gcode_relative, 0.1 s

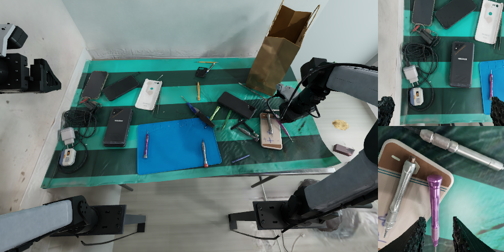R 322 -371 47, 6 -1 -100, 34 -94 3, 28. L 273 353 302, 45 -2 -89, 2 -100 3, 93. Camera -5 14 609, 48 -3 -88, -3 -100 1

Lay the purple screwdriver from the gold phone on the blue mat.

T1 G91 G1 X-0.3 Y0.2 Z-3.7 A0.0 B0.5 C-0.2 S27.7
T2 G91 G1 X0.6 Y0.1 Z0.9 A0.0 B-0.4 C0.1 S93.8
